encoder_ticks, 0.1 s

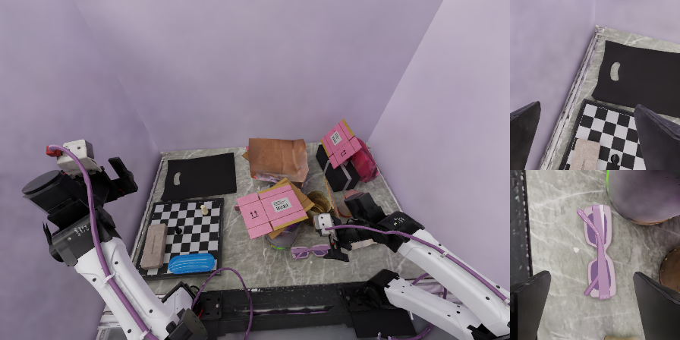R joints 27 53 43 -51 -37 -52, 144 -143 136, 7 71 -71, 100 -4 6, 78. L joints 43 59 79 -37 24 7, 269 460 386, 93 28 -26, 29 -96 0, 88. Camera -82 72 826, 63 -1 -78, -5 -100 -3
2360,2653,2535,1463,1631,1453,78,2533,2719,2946,1626,2325,2130,88

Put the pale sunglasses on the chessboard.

2255,2664,2444,1494,1547,1323,78,2533,2719,2946,1626,2325,2130,88
